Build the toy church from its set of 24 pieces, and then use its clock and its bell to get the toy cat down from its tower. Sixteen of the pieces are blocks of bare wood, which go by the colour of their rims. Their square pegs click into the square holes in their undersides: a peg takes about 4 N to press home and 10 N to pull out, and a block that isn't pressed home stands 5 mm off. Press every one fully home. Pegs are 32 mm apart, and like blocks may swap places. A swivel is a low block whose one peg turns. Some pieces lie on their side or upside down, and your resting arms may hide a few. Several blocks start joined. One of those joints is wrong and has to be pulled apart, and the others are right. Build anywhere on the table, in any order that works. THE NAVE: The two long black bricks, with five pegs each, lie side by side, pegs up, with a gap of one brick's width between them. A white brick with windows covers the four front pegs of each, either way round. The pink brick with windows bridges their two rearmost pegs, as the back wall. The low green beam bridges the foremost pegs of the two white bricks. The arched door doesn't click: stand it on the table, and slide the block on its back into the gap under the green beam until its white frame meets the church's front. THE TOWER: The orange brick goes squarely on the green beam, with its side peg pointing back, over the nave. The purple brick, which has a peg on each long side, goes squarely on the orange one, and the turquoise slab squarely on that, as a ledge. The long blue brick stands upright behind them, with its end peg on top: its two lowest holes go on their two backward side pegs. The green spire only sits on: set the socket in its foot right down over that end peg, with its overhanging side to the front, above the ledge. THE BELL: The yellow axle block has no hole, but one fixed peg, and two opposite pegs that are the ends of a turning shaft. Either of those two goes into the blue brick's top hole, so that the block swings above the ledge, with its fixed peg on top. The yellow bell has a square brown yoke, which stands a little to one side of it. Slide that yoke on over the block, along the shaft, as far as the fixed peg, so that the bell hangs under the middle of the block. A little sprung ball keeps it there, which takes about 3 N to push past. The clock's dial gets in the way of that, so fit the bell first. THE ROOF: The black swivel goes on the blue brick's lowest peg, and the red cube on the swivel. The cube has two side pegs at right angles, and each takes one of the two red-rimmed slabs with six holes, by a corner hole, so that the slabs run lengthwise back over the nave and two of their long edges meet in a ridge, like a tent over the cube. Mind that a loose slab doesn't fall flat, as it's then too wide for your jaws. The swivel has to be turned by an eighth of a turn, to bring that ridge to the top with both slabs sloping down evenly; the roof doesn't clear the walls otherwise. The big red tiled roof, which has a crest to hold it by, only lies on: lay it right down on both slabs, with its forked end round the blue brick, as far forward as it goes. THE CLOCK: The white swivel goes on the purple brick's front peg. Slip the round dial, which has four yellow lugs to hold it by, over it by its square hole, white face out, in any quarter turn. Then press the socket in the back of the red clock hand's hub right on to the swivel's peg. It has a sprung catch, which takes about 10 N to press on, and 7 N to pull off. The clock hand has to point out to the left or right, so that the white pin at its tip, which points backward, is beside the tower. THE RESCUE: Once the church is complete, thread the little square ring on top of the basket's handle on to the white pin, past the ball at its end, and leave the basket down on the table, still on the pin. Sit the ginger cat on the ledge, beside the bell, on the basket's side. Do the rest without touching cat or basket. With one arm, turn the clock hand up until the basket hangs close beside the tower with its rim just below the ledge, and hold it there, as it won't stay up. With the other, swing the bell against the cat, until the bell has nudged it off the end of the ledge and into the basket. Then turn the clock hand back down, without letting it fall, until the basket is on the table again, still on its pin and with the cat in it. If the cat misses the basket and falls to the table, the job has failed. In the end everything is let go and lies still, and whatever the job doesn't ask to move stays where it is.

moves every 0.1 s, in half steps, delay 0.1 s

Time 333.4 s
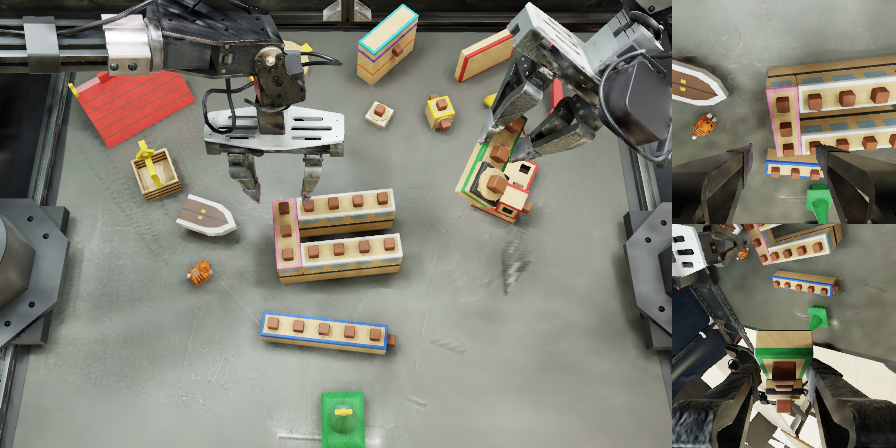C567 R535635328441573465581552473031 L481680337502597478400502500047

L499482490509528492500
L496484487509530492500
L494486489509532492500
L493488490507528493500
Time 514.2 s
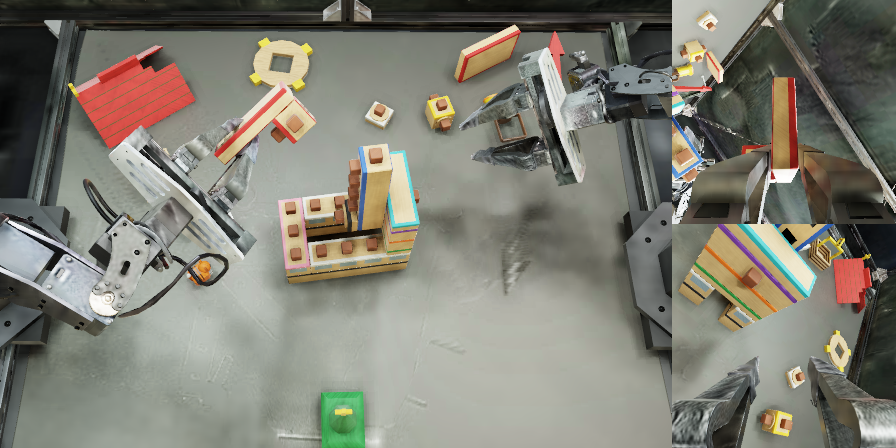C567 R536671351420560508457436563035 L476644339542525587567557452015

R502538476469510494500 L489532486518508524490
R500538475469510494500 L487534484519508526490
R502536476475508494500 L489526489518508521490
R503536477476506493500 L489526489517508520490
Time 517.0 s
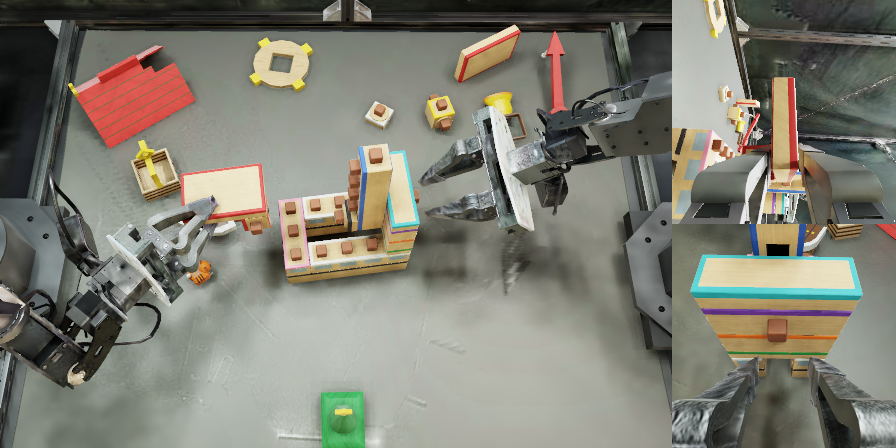C567 R525684338423563490485497599035 L464673331559501580503600496015

R492514489494500497500 L524512510507498507490
R493514490494500497500 L524512510506498506490
R493514490496500496500 L523512509506500506490
R494514491 L520510509506500506490
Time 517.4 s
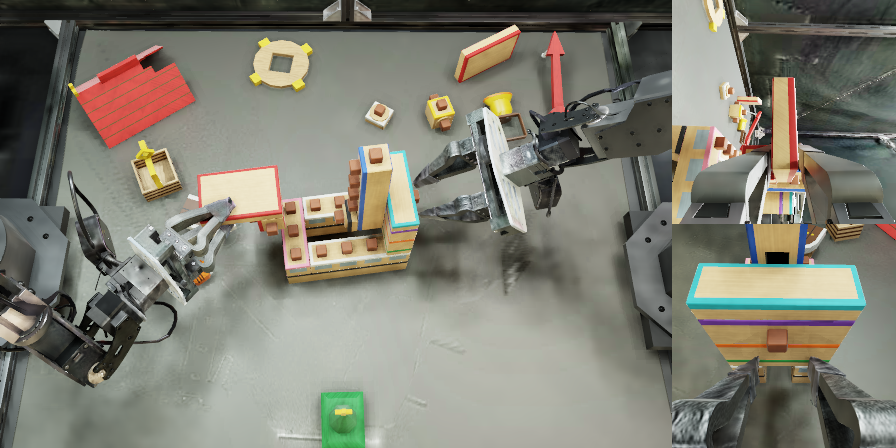C567 R523684338423563490485498599035 L469675332560500580502600498015

R494514491 L517510509506498506490
R496514493496500496500 L515508507504498504490
R497512491 L511506506504498504490
R502512490494498497500 L510506507506498506490
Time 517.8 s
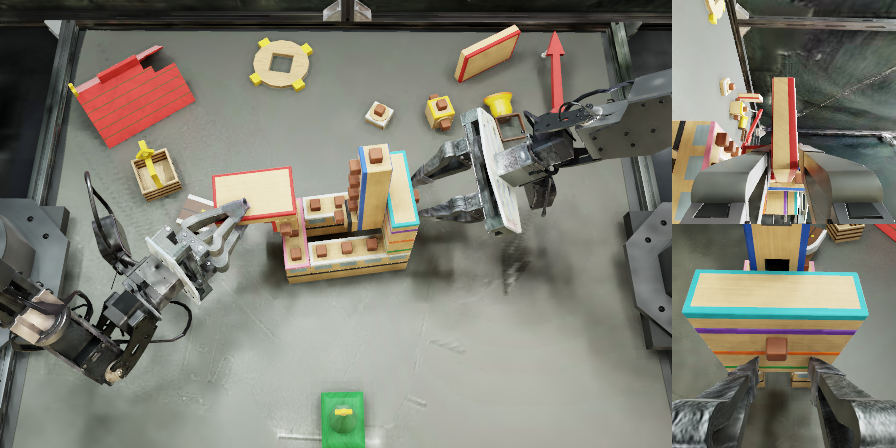C567 R521684338423563490485497599035 L473676333560500580502600498015

R501512493 L510506507506498506490
R503512492 L510504507506498506490
R503514494 L508504506504498504490
R504510496 L507506507503498506490
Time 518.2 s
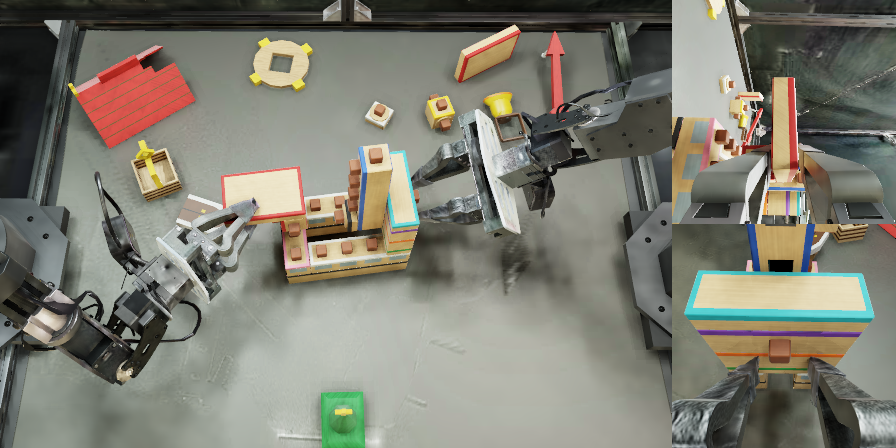C567 R521684337423563489484498599035 L475677333560500580502600499015

R504508496 L507504507503498506490
R501506499 L506504506506498506490
R504506499 L504502504506498506490
R501502499 L504502504506498506490
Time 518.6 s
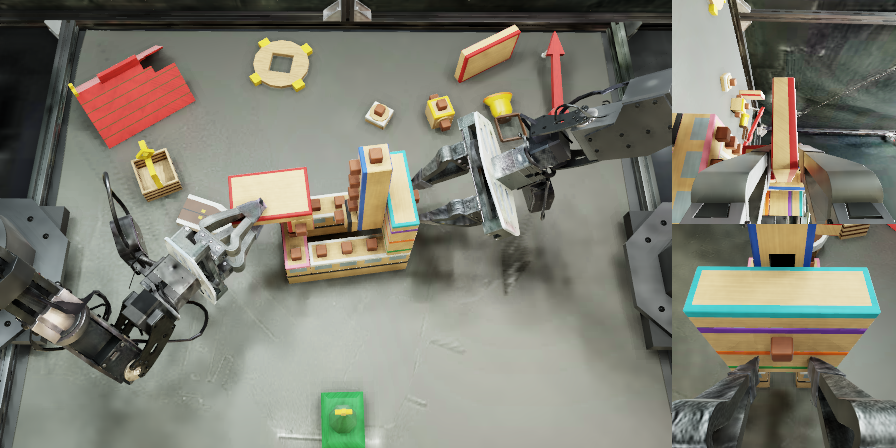C567 R521685337424564488485500599035 L477677333560500580502600498015

R501502499 L504500504504498504490
L504500504504498504490
L507500504504498504490
L506502503506498506490
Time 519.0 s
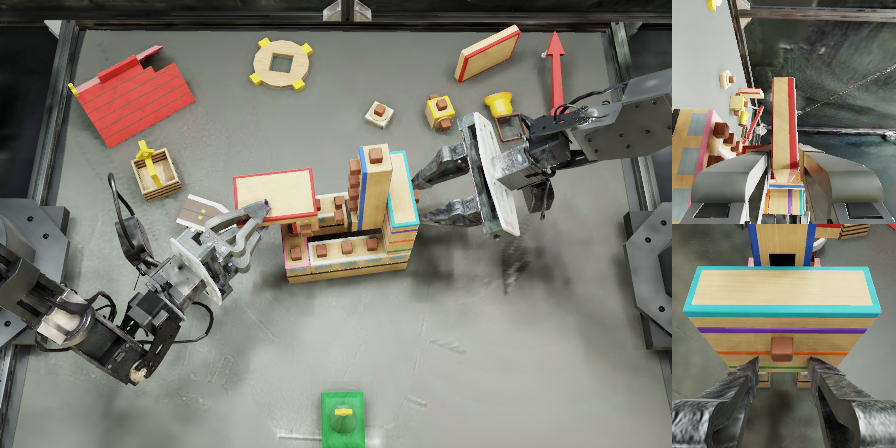C567 R521685337424564488485500599035 L479677333560500580502600498015

L506502503506498506490
L506500503504498504490
L504500504504498504490
L499502504503498506490
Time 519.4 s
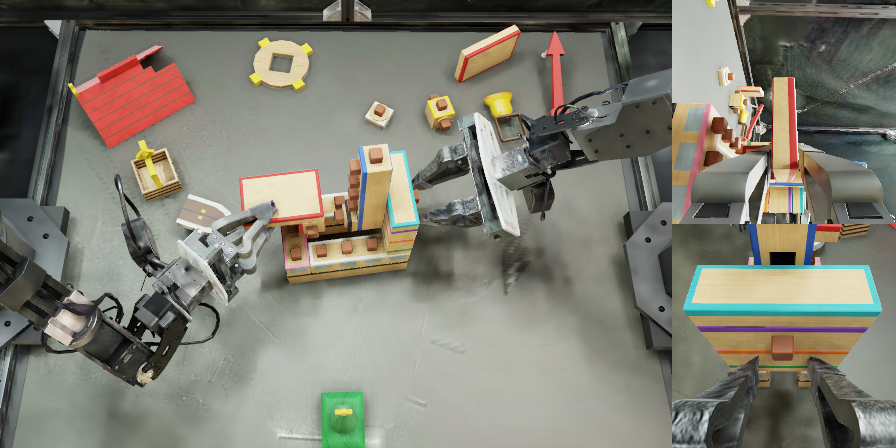C567 R521686337424564488485500599035 L481677333560500580502600498015

L497502506504498507490
L497500506504498504490
L496500507504498504490
L494500506504498504490
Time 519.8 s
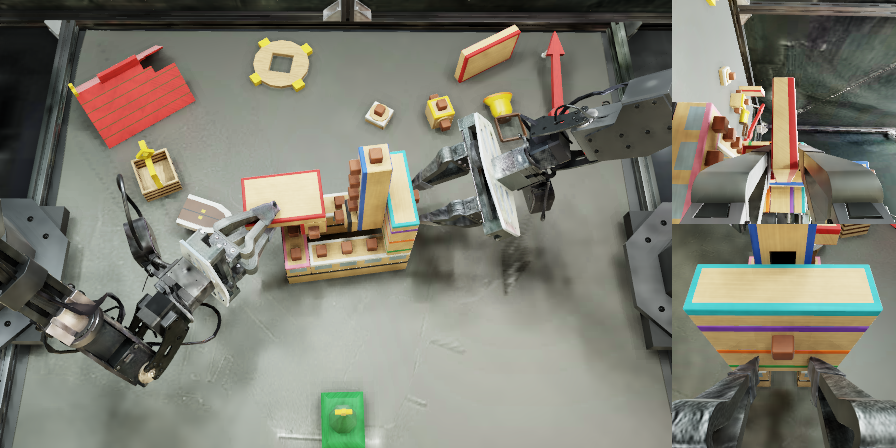C567 R521686336424564488485500599035 L481678333560501580501600498015

L496498504
L494500503
L494498503
L497500503
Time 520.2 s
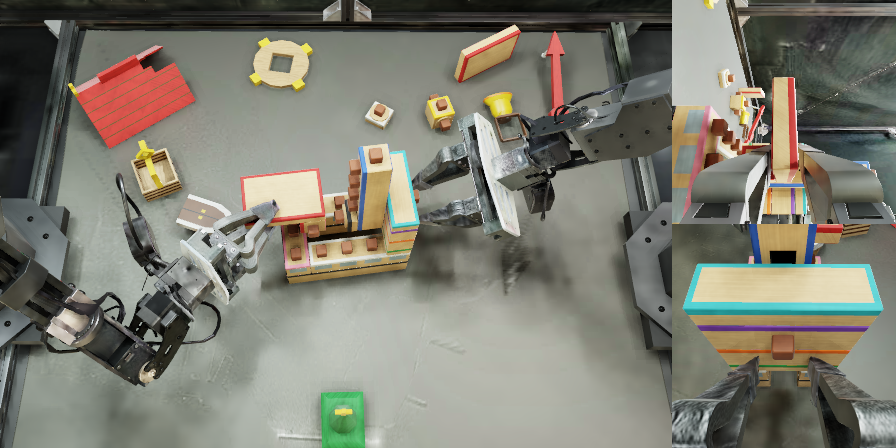C567 R521686336424564488485500599035 L481678333559500580500600500015

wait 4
L503502500
L507506499
L509508497
L513510496
L514508495
